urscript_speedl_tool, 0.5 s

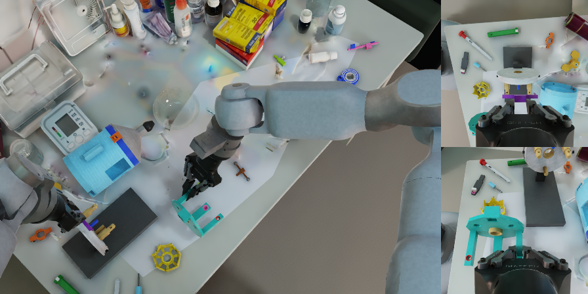R -79 1206 330, -40 84 -36, -67 0 75, 11. L -276 1033 246, 13 98 12, -68 0 73, 21. Camera 1280, 0 94 35, 100 0 0

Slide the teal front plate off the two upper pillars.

speedl(in_tool([-0.020, -0.001, 0.031, 0.00, 0.00, 0.00]), a=5) # right
rq_move(255) # right
speedl(in_tool([0.000, 0.000, 0.000, 0.00, 0.00, 0.00]), a=5) # left
rq_move(255) # left
